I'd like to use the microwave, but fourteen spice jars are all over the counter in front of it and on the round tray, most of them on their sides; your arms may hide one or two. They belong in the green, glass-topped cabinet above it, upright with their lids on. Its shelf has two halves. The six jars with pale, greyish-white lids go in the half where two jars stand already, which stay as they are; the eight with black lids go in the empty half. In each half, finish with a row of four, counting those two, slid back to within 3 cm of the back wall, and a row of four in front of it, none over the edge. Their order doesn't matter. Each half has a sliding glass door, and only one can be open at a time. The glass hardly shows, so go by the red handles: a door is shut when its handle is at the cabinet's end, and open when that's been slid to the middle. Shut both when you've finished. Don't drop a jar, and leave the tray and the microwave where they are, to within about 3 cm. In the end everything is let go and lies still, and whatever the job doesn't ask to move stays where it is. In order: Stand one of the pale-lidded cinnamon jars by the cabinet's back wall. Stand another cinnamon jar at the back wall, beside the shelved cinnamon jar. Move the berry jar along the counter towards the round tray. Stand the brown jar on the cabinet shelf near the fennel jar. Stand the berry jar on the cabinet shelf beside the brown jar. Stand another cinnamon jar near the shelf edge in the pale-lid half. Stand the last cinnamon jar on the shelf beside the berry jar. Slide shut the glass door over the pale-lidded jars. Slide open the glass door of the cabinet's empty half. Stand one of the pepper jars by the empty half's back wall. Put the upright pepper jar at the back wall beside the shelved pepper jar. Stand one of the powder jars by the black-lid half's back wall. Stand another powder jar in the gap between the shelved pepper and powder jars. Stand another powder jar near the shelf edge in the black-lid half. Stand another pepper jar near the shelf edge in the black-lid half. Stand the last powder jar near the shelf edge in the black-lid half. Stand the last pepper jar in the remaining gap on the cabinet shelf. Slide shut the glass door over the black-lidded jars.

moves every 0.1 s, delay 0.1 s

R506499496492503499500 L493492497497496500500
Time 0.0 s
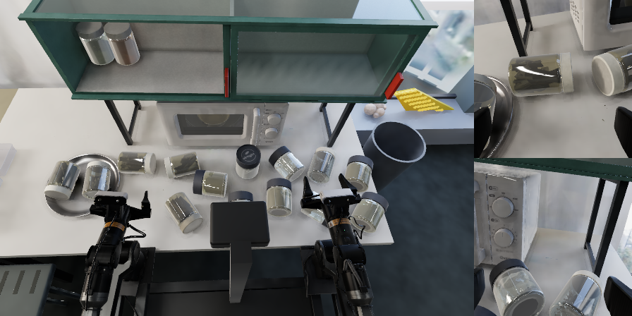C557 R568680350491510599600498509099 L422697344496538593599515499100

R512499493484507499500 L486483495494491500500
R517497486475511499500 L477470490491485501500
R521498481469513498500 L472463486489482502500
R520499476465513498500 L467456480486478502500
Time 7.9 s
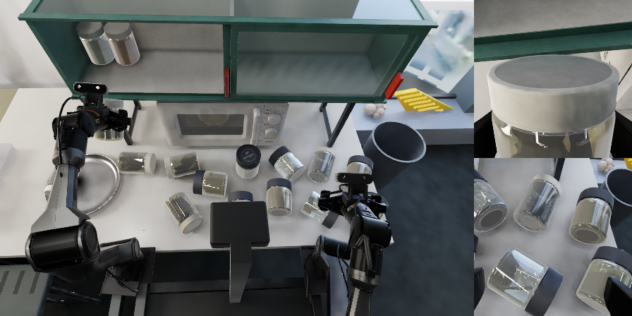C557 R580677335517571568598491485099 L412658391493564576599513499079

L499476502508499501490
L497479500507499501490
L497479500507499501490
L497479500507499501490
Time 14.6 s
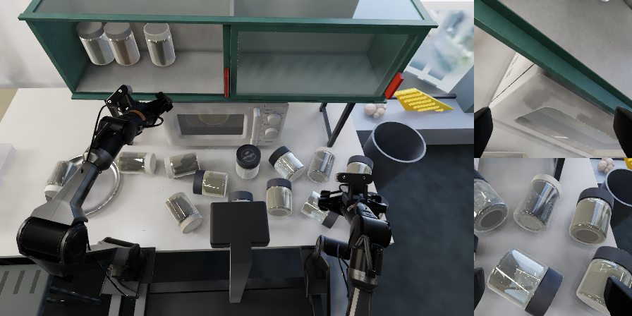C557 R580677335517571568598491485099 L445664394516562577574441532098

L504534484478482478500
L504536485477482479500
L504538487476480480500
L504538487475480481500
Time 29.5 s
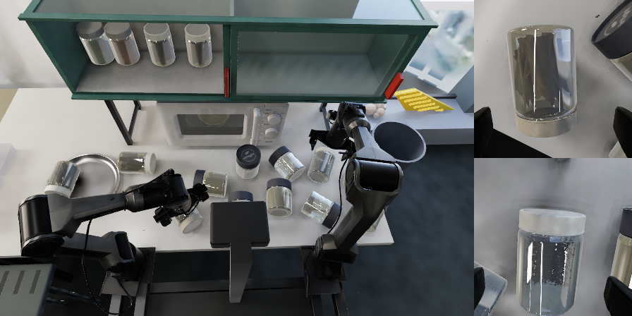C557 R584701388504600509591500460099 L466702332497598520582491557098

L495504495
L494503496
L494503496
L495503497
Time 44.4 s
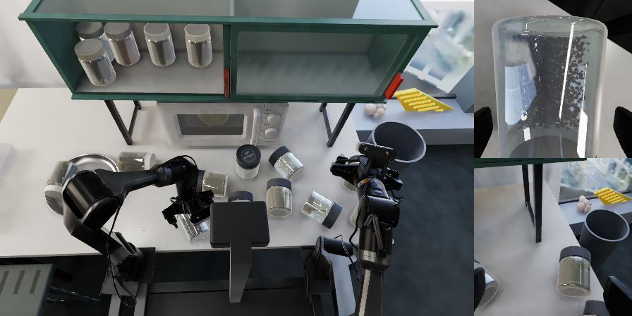C557 R587656350526552581595501469098 L470721332497598480415487449098

L502512500
L502507500501501499492
L501503501501501499492
L501501501501501499495
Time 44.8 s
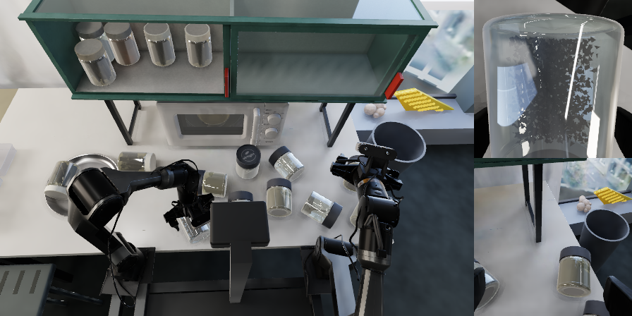C557 R587656350526552581595501469098 L471724332497598480415487449091

hold
hold
hold
L500500501500501499460
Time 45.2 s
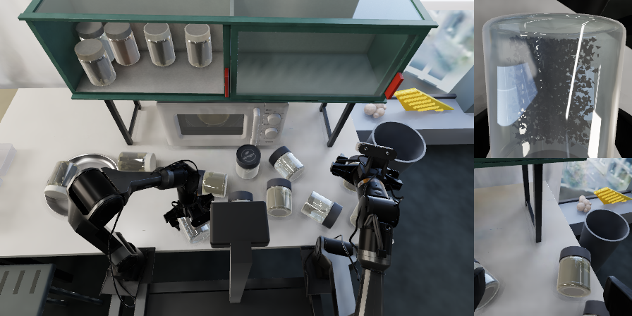C557 R587656350526552581595501469098 L471724332498598481415488449091

L500500500500501499460
L500499500500500500460
L500499501500500500460
L500493500500499500460
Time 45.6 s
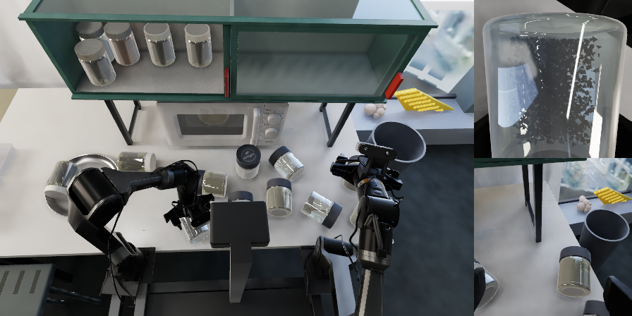C557 R587656350526552581595501469098 L471724332498598481414488450078

L500487500
L498473504503500499490
L497460509506500497490
L492448524516500494490
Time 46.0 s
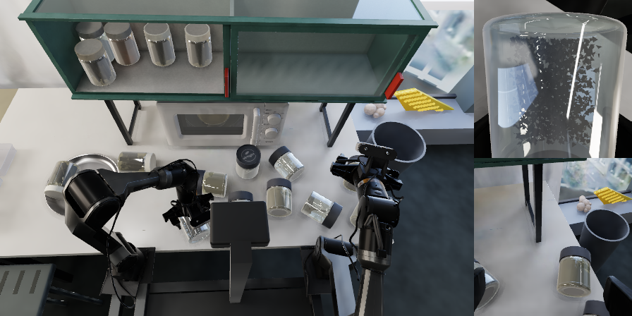C557 R587656350526552581595501469098 L471719332499598482414490450078

L486442537524500492490
L481440547530500492490
L478440551534499492490
L476441551535499493490
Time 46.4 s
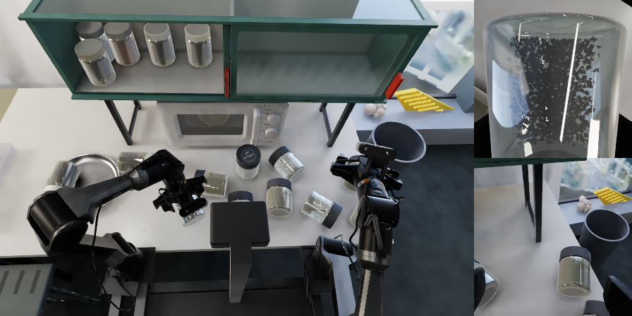C557 R587656350526552581595501469098 L465701344508599510414512451078

L476440552537499494490
L476437554538499495490
L476433554539499496490
L474430554539499499490
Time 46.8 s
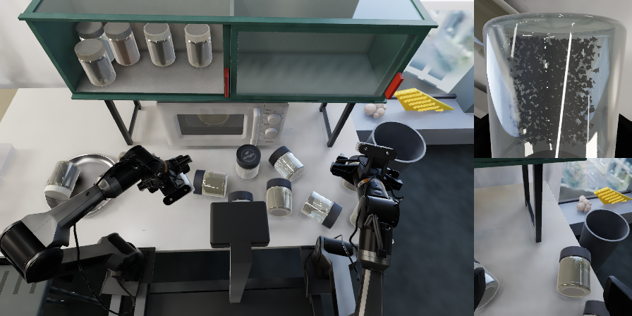C557 R587656350526552581595501469098 L457684359511588546415532459078

L473428553539499501490
L472426552539499505490
L471424550539500507490
L471422548538500511490
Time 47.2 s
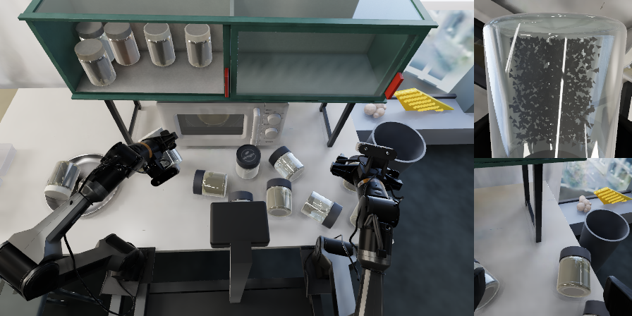C557 R587656350526552581595501469098 L448666375506566575413540472078

L471421546537501514490
L474428541533501515490
L478437538528502516490
L488457525518502511490
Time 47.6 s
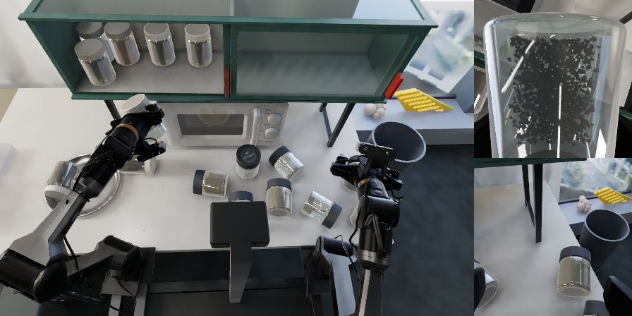C557 R587656350526552581595501469098 L438647388498538593407532485078

L495472513511501506490
L499481505506501502490
L500484503505500500490
L501485503505501500490
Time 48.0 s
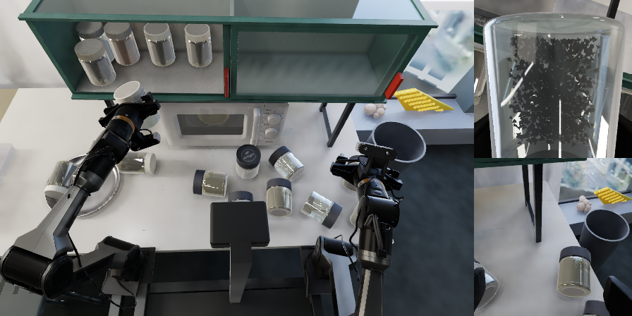C557 R587656350526552581595501469098 L436644391497533594405528487078

L501485502505501499490
L501488502504501500490
L501492501
L499496500
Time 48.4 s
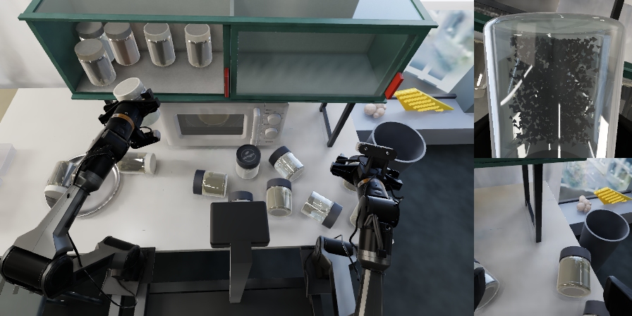C557 R587656350526552581595501469098 L437641391498529596405528489078

hold
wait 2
L494490512505500506490
L488481524509500512490
L483478539512501518490
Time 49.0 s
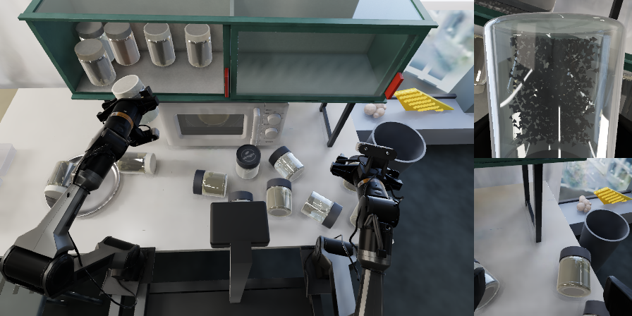C557 R587656350526552581595501469098 L435638395496525597403524490078

L482479548512501521490
L485489550508502519490
L488498548504503516490
L492503546501502509490
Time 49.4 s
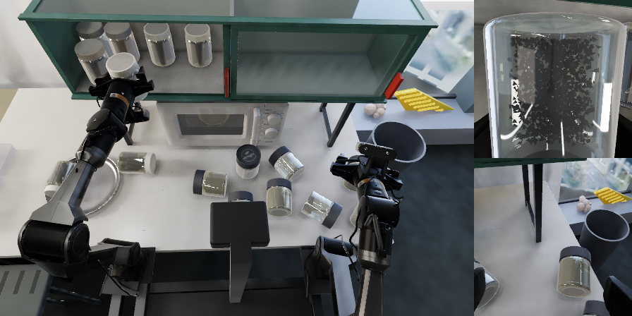C557 R587656350526552581595501469098 L429633411494514599400503494078

L495504546501501504490
L497506539
L498508533500500500490
L498509520499500500490
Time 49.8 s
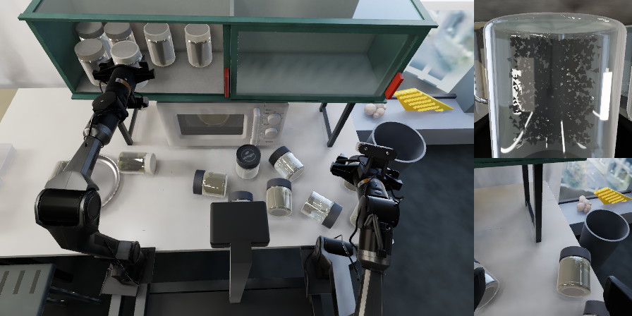C557 R587656350526552581595501469098 L428636425496513599400499496078

L497509511
L497505504499499500507
L497502501
L497500500
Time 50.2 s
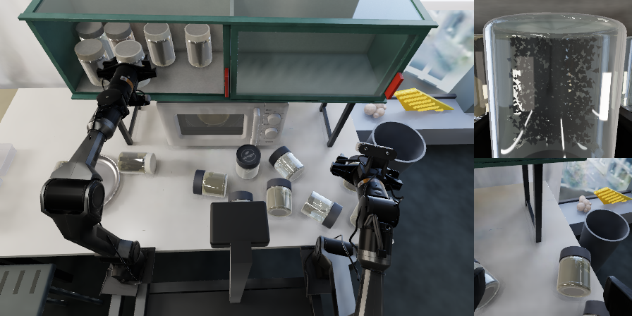C557 R587656350526552581595501469098 L428638428497514599400499497078

L497500500
L497500500
L497500500500498500514
L497500500
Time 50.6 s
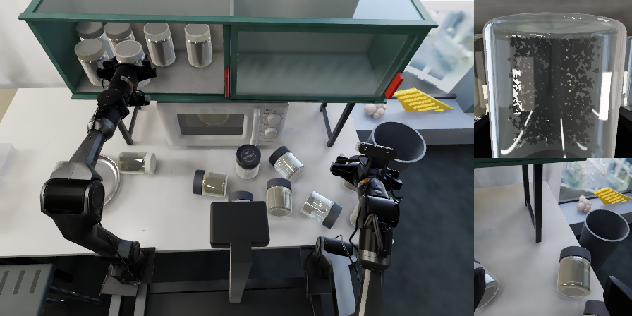C557 R587656350526552581595501469098 L428638428497514599400499497084

L497500500500499500515
L498502500499499500508
L499502500
L499502499
